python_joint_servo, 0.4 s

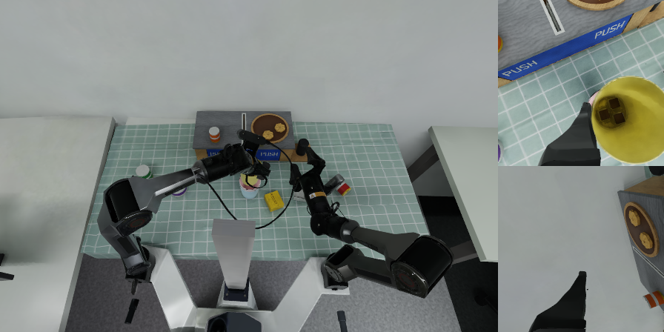R joints 40 67 -12 35 -52 92, 296 -190 217, 97 22 -8, -16 38 -91, 78. L joints -57 100 -86 21 58 -45, 280 -31 193, 45 -18 -88, -39 -92 -1, 75. Camera -162 -24 914, 52 0 -85, 3 -100 2
right.servo_j([0.696, 1.164, -0.202, 0.612, -0.912, 1.598])
right.gripper.move(0.078)
left.servo_j([-0.996, 1.742, -1.497, 0.364, 1.014, -0.777])
left.gripper.move(0.075)

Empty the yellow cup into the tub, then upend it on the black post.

right.gripper.move(0.077)
left.servo_j([-1.003, 1.723, -1.516, 0.357, 1.022, -0.769])
left.gripper.move(0.033)
